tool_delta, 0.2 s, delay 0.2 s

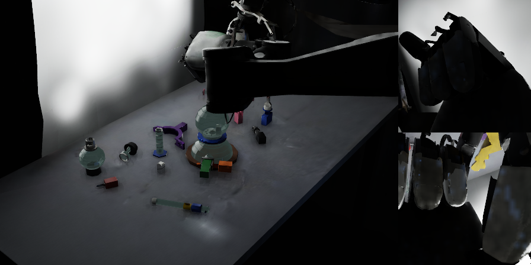R 108 539 1232, -50 48 -72, 6 -81 -59, 16, tips 44 94 67, 45 52 72, 27 74 5, 40 74 -9, 51 73 -27. L 46 494 1136, 26 28 92, -94 -15 31, 23, tips 36 -97 68, 35 -47 70, 12 -75 5, 24 -76 -10, 38 -77 -26. Camera 737, 0 51 86, 100 0 0

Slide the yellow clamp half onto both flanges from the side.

R500500500500500500484t500500500i500500500r500500500 L523501508494471495497t500499500i500500500l500500500
